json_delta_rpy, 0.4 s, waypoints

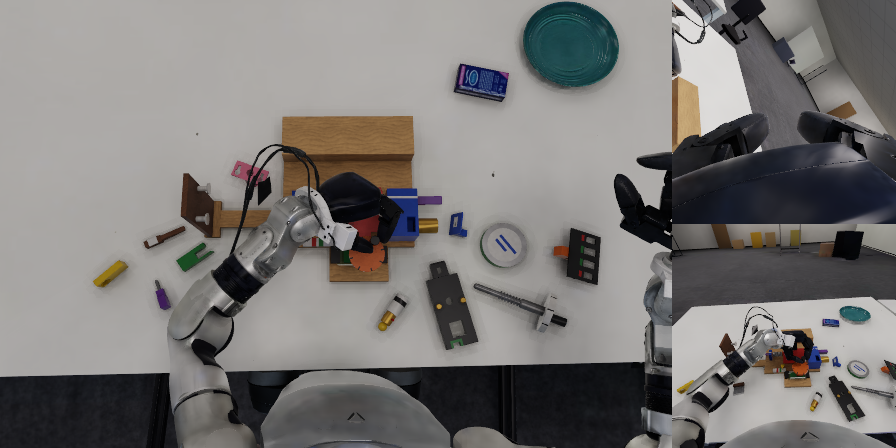R 317 -274 362, 58 82 -4, 46 -28 84, 22, tips -19 65 119, -19 102 118, -53 46 56. L 286 -32 103, -52 -39 -76, 55 -83 6, 13, tips 6 74 122, 12 103 120, 51 52 62. Camera 147 23 832, 22 1 -98, 3 -100 0

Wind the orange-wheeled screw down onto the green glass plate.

{"right": {"rotation": {"roll": -0.1, "pitch": 0.0, "yaw": 0.0}, "grip": 0.29, "thumb": {"thumb_x": 0.1, "thumb_y": 0.9, "thumb_z": -0.2}, "index": {"index_x": 0.1, "index_y": -0.5, "index_z": -0.1}}, "left": {"position": {"x": -17.0, "y": -11.2, "z": -3.7}, "rotation": {"roll": 0.5, "pitch": 0.0, "yaw": 0.0}, "grip": 0.00, "thumb": {"thumb_x": 0.0, "thumb_y": -0.1, "thumb_z": 0.0}, "index": {"index_x": 0.1, "index_y": 0.2, "index_z": 0.1}}}
